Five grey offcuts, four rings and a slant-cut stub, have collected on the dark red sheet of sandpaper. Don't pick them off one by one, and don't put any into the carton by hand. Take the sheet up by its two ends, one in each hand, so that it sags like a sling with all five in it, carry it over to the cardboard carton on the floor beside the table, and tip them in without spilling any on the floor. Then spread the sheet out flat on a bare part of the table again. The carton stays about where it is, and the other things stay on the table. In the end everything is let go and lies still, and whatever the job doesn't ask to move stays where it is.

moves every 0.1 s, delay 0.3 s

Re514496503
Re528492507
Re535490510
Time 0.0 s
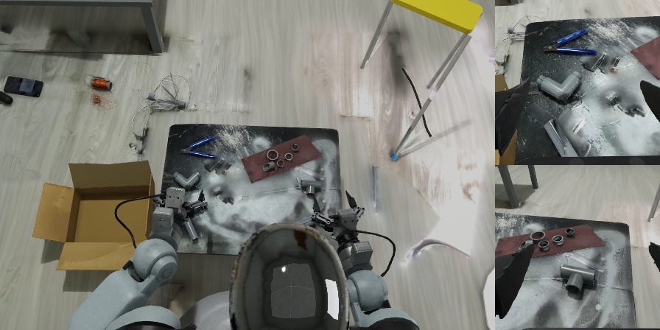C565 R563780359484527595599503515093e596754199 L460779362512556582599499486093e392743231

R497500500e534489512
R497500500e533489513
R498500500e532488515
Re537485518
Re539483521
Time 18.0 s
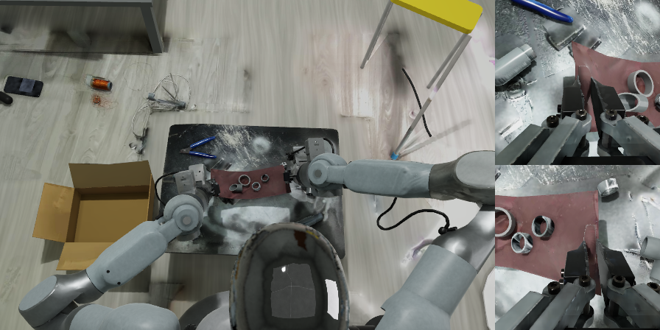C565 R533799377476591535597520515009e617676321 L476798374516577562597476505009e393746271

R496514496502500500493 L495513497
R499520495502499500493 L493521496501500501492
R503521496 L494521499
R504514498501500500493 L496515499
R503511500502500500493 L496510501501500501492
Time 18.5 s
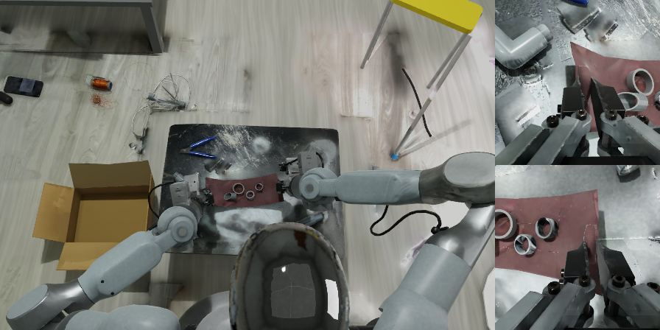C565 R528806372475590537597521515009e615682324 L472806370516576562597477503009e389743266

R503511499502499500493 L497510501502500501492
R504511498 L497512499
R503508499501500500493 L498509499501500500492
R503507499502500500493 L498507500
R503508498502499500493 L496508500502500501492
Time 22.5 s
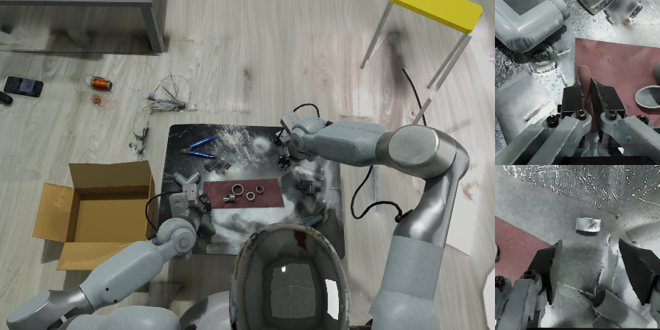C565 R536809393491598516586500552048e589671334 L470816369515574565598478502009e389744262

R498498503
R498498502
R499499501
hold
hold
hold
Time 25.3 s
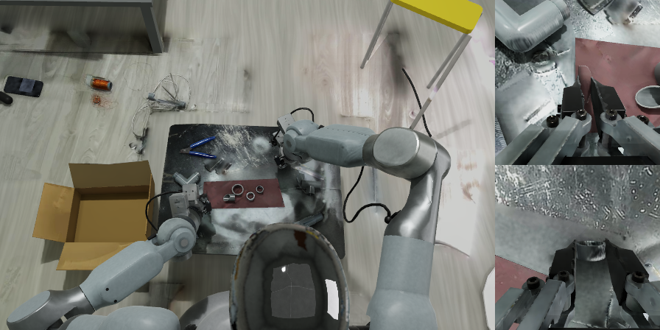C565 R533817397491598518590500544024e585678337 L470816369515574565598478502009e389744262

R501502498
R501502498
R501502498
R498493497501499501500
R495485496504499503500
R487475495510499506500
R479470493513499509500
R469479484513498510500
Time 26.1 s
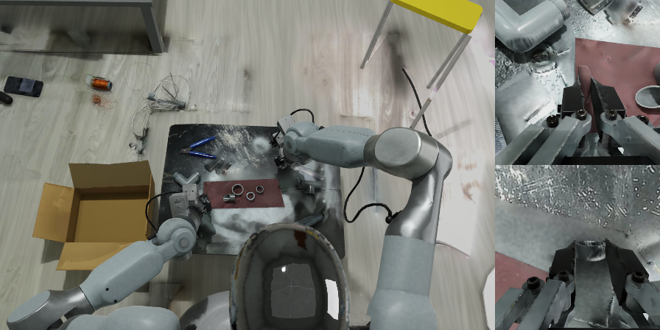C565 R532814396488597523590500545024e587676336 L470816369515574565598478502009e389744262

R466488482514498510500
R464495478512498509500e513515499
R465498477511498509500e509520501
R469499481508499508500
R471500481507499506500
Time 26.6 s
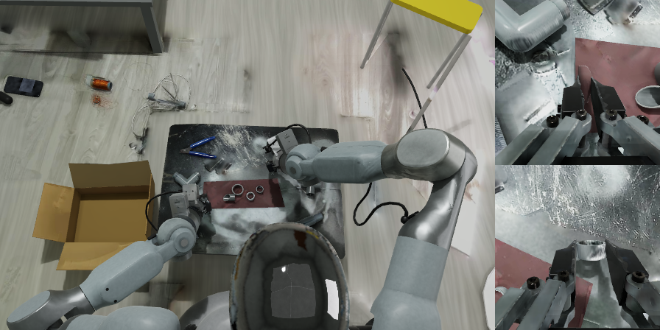C565 R517805392473584546588502547024e593675333 L470816369515574565598478502009e389744262

R467498484510499507500
R467500482509498507500
R468501482509498507500e492528505
R466500486511499507500e490533505
R471502486508499506500
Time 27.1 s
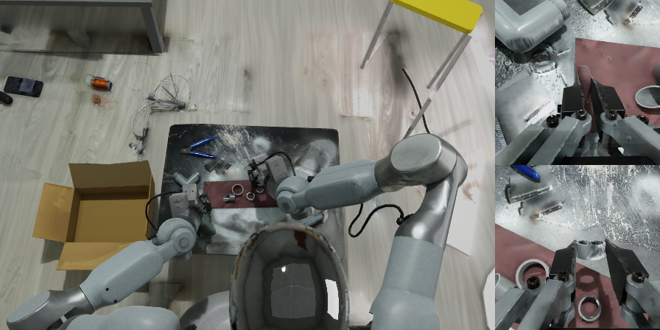C565 R502804385462571560587505549024e592684335 L470816369515574565598478502009e389744262

R471506488506499505500
R474508493506500505500
R475511493505499504500e493537499
R481509496504499502500e502537496
R491505500
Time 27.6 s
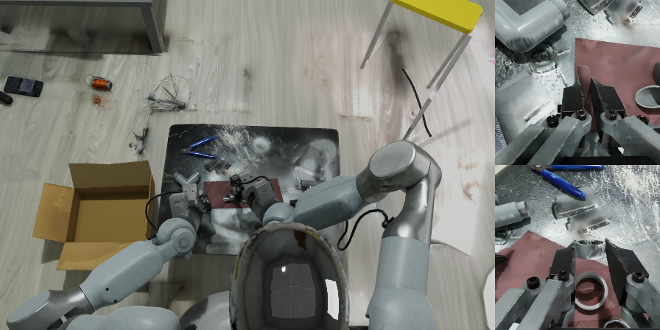C565 R488806379455557568585506552024e586697337 L470816369515574565598478502009e389744262

R496507502501501501500
R498509503e506521495
R498511501501500501500e508524493
R501509502
R500507503
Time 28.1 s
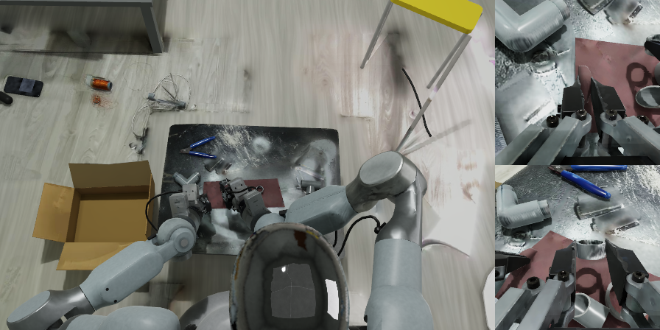C565 R483809378453554570585506553024e585707337 L470816369515574565598478502009e389744262

R498506503501501501500
R497506502e505518494
R498507501e507518493
R502504502500501500514
R502501503501500500509
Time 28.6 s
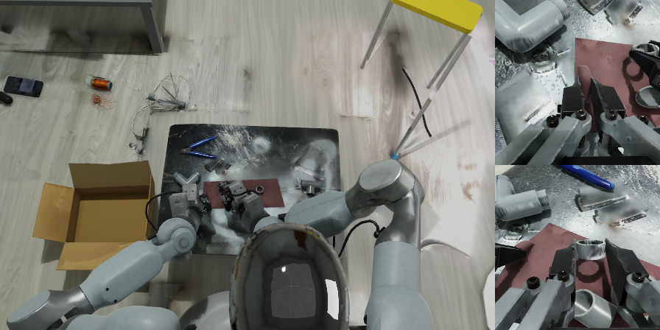C565 R482813378453553570585506552024e586714335 L470816369515574565598478502009e389744262

R501499503501500500507
R501500503
R501500502
R501500502
hold
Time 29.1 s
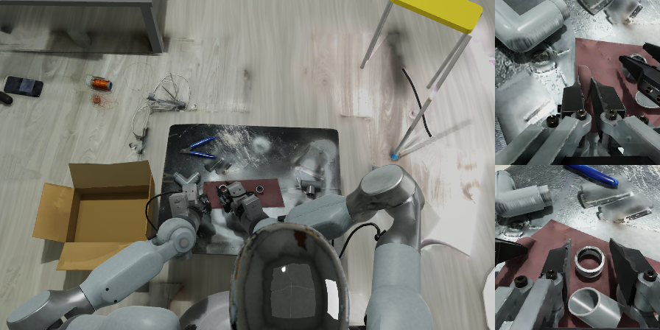C565 R482814378453553571585506552032e588717333 L470816369515574565598478502009e389744262

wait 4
R501491499498501500500
R501482498497501499500
R506475498493503499493
R511476496488504498493e522480498
R522481496487505498495e530481494
R529485496487505499500
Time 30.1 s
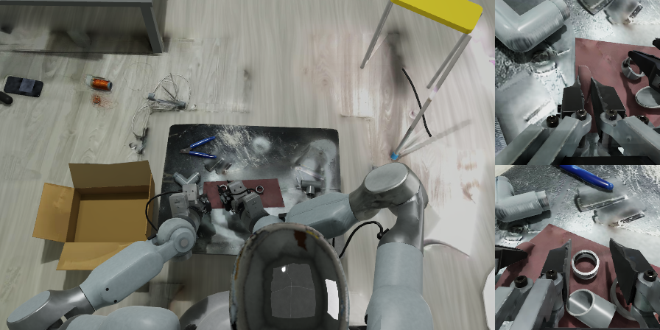C565 R485809378457560568587509548030e593713333 L470816369515574565598478502009e389744262

R524492496490504499500
R524492497491503499500
R529495494489503499500
R532494498491504499500
R530496497491504498500
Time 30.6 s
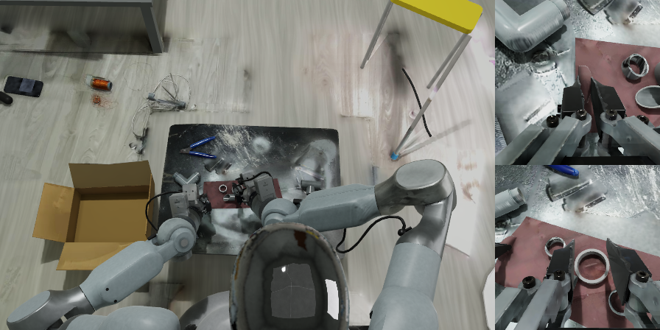C565 R497806375463573558591515540027e604705330 L470816369515574565598478502009e389744262

R532499494489504498500
R529498497491504499500
R529501498491503499500
R527505495491503499500
R527505499493503498500
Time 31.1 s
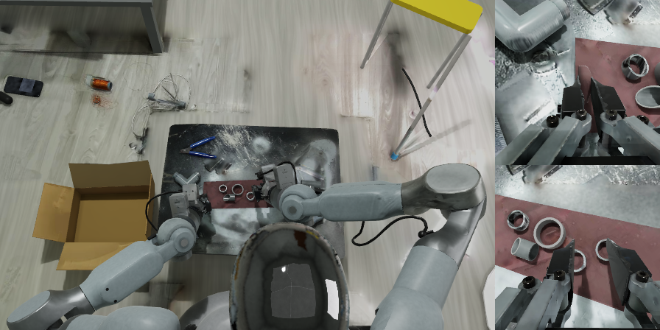C565 R514805374469583546594518529027e615699324 L470816369515574565598478502009e389744262

R520504498494502499500
R517504499496502499500
R515505499496502499500
R511505498496501499500
R509503500
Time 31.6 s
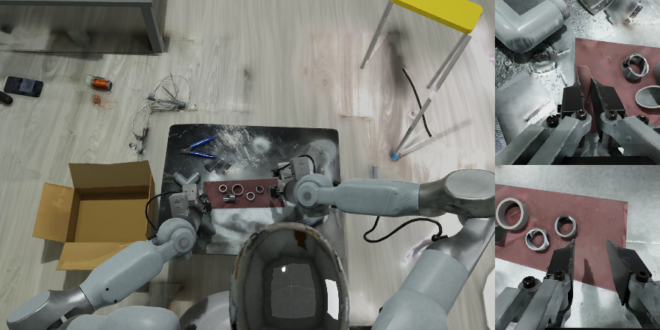C565 R525808372472589537595520523027e621696320 L470816369515574565598478502009e389744262

R508502500498501499500
R508503499
R508502500498501499500e504503496
R509503499497501499500
R505502500
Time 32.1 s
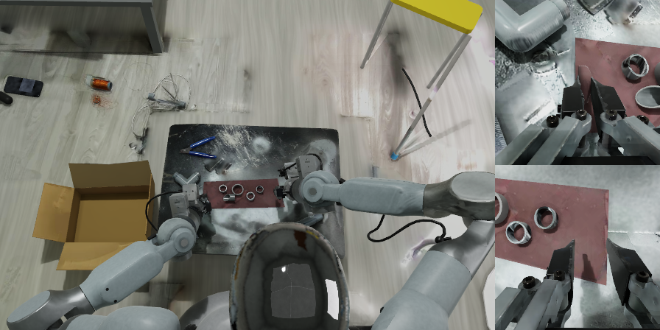C565 R529810371474591532596520521027e623696318 L470816369515574565598478502009e389744262

hold
hold
hold
hold
R500505501
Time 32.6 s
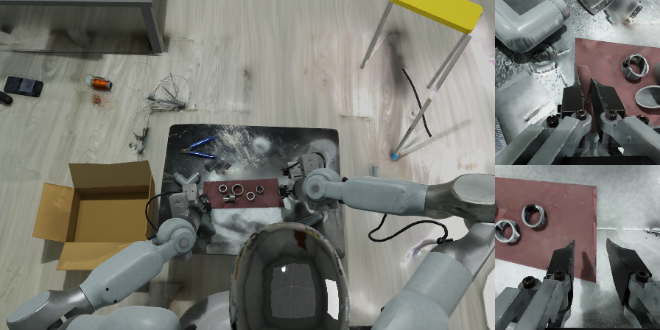C565 R531811371475592531596520519027e623697318 L470816369515574565598478502009e389744262

R500510504
R499512505
R499512504
R500510503
R500508502
R500508501
R500509500
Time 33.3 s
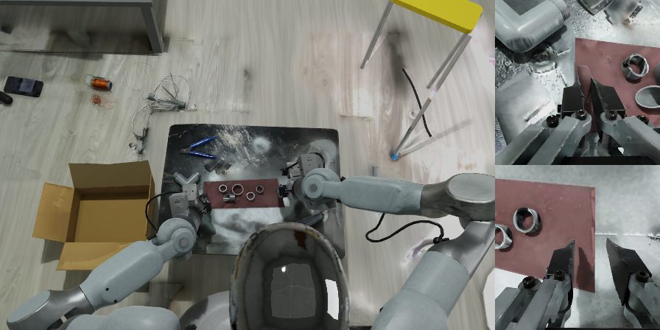C565 R531815372475592530596520519027e622699319 L470816369515574565598478502009e389744262

R500509499
R500507500
R500506498
R501506497
R502506496
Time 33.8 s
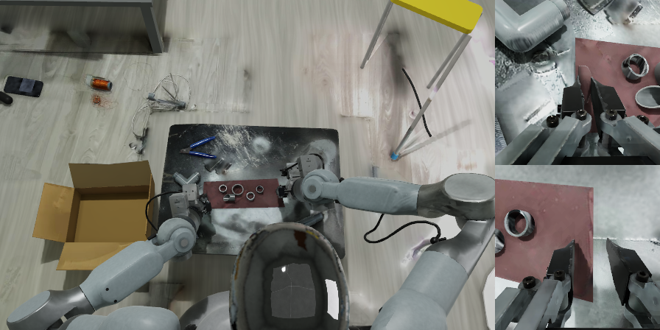C565 R531818374474591531596520519026e621700319 L470816369515574565598478502009e389744262

R502506496
R502506496
R502506496
R502506496
R502506496
R502501496
R502497495
R502498496500500500490
R501498498500500500490
R501499499500500500492
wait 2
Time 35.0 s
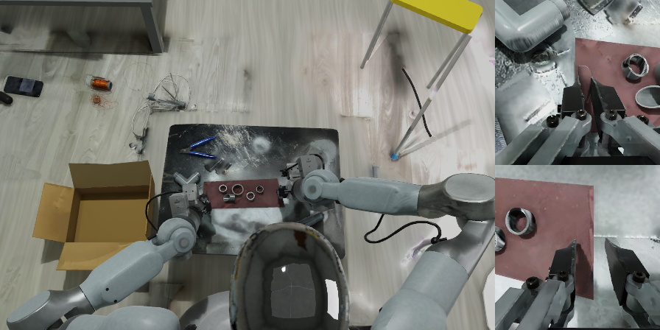C565 R531817373475592531596520519019e621700319 L470816369515574565598478502009e389744262

hold
hold
R500500500500500500484
R500500500500500500484
R500500501500500500490
R501500501500500500493
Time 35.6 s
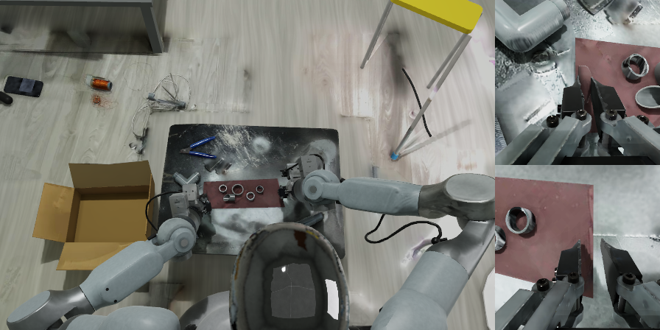C565 R531817372474592531596520519010e622700319 L470816369515574565598478502009e389744262

R501500501500500500493
R501500501500500500493
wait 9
R500499500499500499493 L500499500
R499497500497500499493 L501497500
R497492501496501499493 L503492501
R495487502495501500493 L504488501498499500492
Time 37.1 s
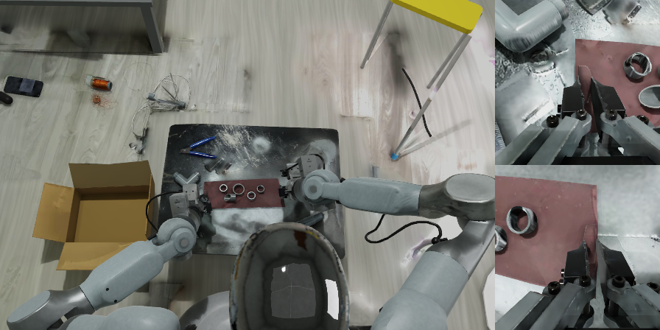C565 R531817372474592529596521519009e621699319 L470815369515574565598478502009e390744263

R494483502496501500493 L506482502497499499492
R493480502496501500493 L508478503
R491478500497500501493 L508477503499500499492
R491477501498500502493 L508477501
R493475498 L507473502
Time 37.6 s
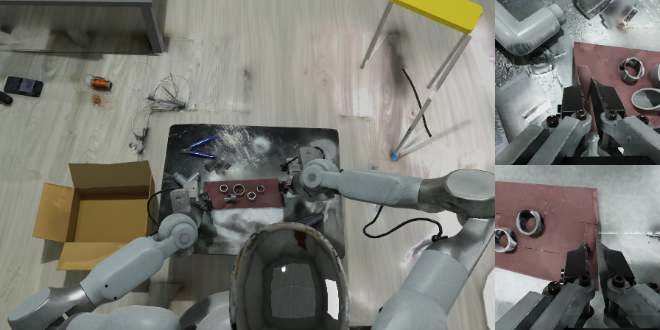C565 R531811372476594523597521515009e621696320 L471810369514577563598479504009e390744264

R494473497 L506473500500501498492
R493474497 L504473500
R493475496499499502493 L504474500
R494484497 L505484500
R495493498 L505493500
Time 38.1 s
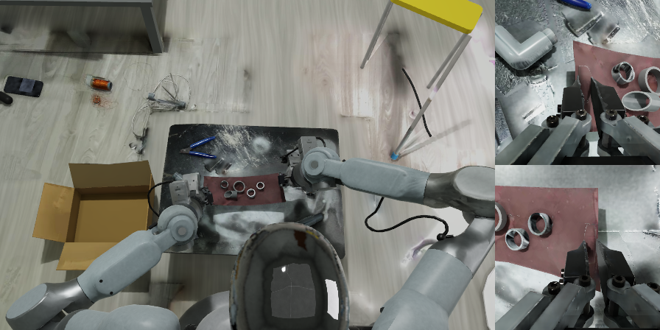C565 R529800373476595521597522514009e622692319 L471799369514578561598479505009e389742267

R496499496 L504498499
R496499496 L504499499
R496499496 L504499499
R496499497 L503499500
R497499498 L502499500
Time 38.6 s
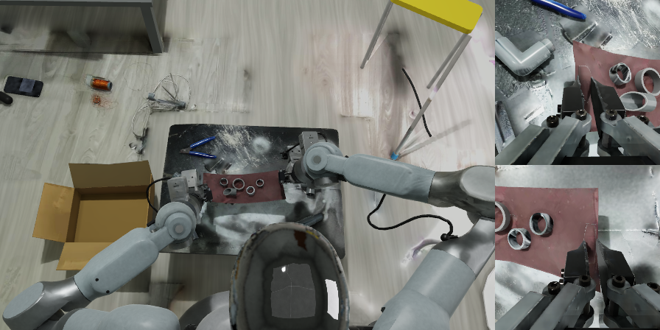C565 R529796373475594521596523514009e622689319 L472795369514577562598479505009e389741267

R498500499
hold
hold
hold
hold
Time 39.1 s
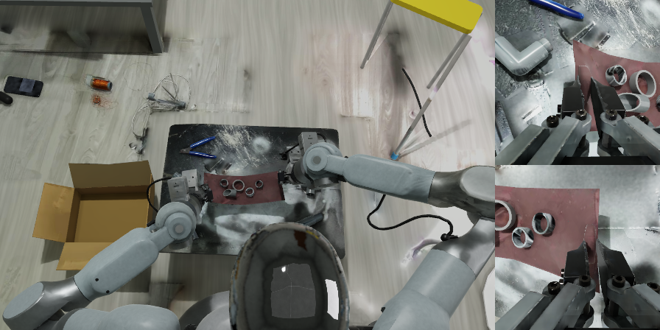C565 R528796372474594521596523514009e623690319 L472795369515577562597478504009e388741267

hold
R498499500500501502493 L499499500
R496499500499501504493 L497499500500501500492
R493498500498502509493 L491497501
R492497501498503513493 L486497502
R498499502499503509493 L490497502
R498500502499502507493 L492498501500501501492
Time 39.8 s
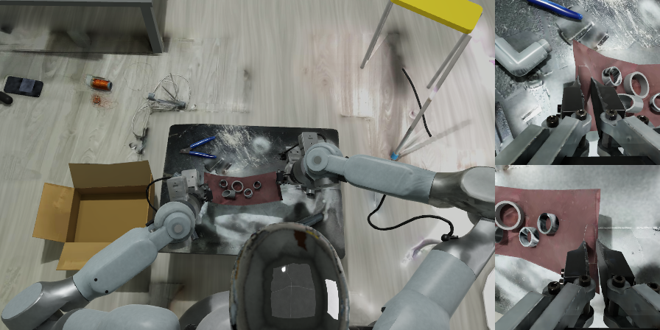C565 R525795371467593519594530514009e624690317 L471794369516577562597478503009e387740267

R494498502499502508493 L492499501e492487500
R497499503498502508493 L490498502e492485500
R498500502499502507493 L492499501
R498500503499502506493 L492499501
R497499502499502507493 L492499501
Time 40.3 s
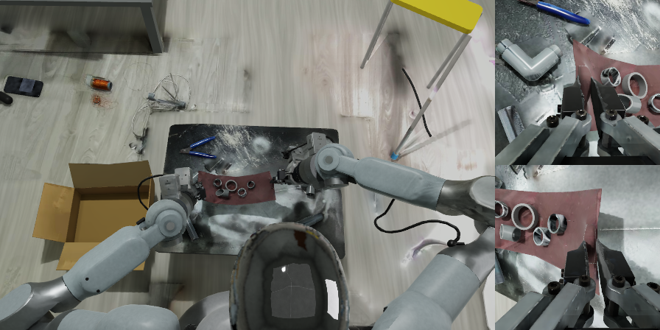C565 R521794371453586518588546510009e628694313 L467793370516577562598478502009e384735266

R497499502499502507493 L491499502
R501501502499502503493 L494500501
R503501502 L496501501
R502500502 L498501500
R502500502 L498501500
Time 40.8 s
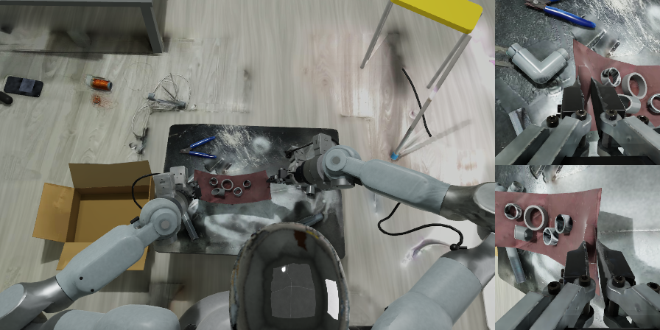C565 R519793372444581518583555507009e630696311 L464792371516577562598478502009e382732265

R502500502 L498501500
R502500502 L498501500
hold
hold
hold
hold
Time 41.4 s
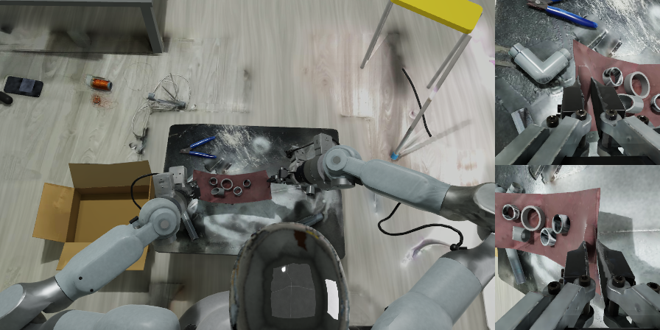C565 R520794372445581518583555506009e630696311 L464792371516577562598478502009e382730265

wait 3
R495500500500500502493 L495499501500501500492
R490499500 L490499501500501501492
R479499501500500504493 L478498502500500503492
R470499501499500506493 L472498502499501504492
R465499501499501508493 L465497504500501504492
R463499502499502508493 L464497505500501504492
R464499501499501507493 L464498504500500504492
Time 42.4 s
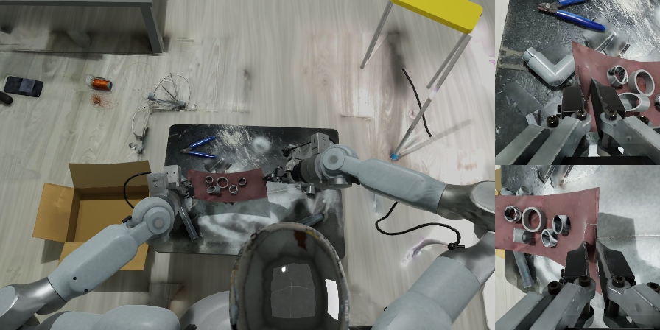C565 R513793373441578518580559506009e628698313 L456791371514578561598481501009e379725263

R464498501499501507493 L465497505500501503492
R464498502499501507493e486522509 L464498504500501503492
R462498501498501507493e485525508 L460497505500500503492
R476500501499501505493 L475499503
R476500501499501505493 L474498504500500502492
